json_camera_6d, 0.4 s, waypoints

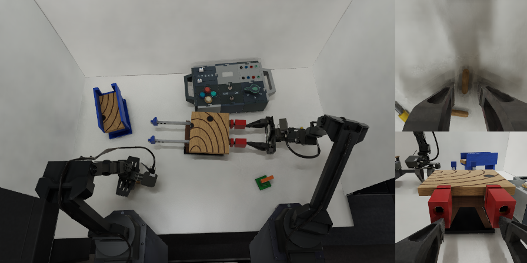R 203 12 996, -100 -3 3, 4 -92 38, 66. L -259 200 1008, 1 40 92, -24 89 -38, 25. Camera 1017, -1 -39 -92
{"right": {"position": [0.203, 0.012, 0.996], "rotation": [-0.014, -0.384, -0.923, 0.041, -0.923, 0.383], "gripper": 0.066}, "left": {"position": [-0.259, 0.200, 1.008], "rotation": [0.971, 0.218, -0.100, -0.240, 0.892, -0.383], "gripper": 0.025}}

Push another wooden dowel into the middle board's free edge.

{"right": {"position": [0.203, 0.012, 0.996], "rotation": [-0.014, -0.384, -0.923, 0.041, -0.923, 0.383], "gripper": 0.067}, "left": {"position": [-0.259, 0.200, 1.008], "rotation": [0.970, 0.221, -0.099, -0.243, 0.894, -0.376], "gripper": 0.000}}
